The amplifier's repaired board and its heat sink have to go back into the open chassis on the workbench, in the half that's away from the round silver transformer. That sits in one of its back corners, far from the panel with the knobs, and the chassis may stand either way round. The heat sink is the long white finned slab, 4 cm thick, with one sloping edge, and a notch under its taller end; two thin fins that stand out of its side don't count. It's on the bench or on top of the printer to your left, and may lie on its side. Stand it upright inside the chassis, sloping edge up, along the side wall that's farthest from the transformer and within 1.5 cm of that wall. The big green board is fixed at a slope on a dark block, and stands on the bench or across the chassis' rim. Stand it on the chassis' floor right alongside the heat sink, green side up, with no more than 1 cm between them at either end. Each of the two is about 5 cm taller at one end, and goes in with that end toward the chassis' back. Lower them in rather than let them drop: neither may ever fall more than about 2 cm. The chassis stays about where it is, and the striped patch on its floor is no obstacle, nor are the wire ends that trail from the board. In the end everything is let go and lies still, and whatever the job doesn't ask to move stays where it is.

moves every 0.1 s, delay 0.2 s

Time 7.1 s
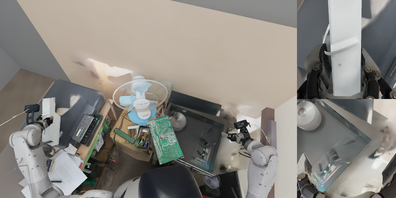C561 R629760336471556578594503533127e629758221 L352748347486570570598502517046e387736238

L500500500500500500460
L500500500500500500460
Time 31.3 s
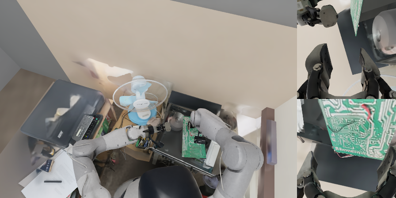C561 R583779345520598509402519511109e587668279 L538775345596514525480596520049e417731292

R484509511501497497500 L487493490500495500500
R493504506 L494495495
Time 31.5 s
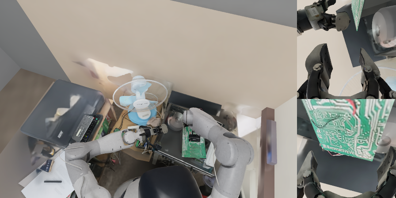C561 R577783350523597512403522507109e582672283 L533773342594514530479596519049e411730288

R497502502 L498499497
hold
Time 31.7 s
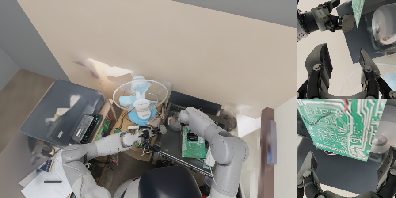C561 R575784351524596513403524506109e580674285 L531772340594514532479596519049e408729286

hold
hold
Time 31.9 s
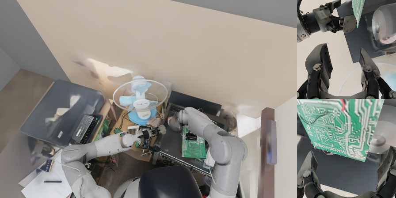C561 R574785352524596513403524506109e579674285 L531772340593514533479596519049e408729286

R501502502500501500500
R502504504
R502505505500502500500
R502505505
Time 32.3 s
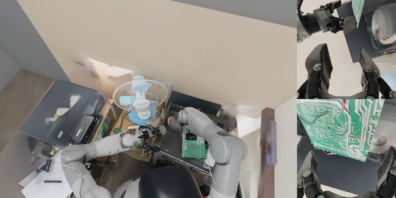C561 R574785352524596513403524506109e579675285 L531772340593514533479596519049e408729286

R502506504499502500500
R502505503
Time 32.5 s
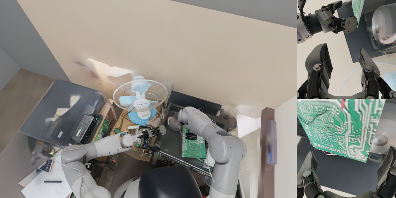C561 R575786353525596513403524507109e579676286 L531772340593514533479596519049e408729286

R502505503
R502506503
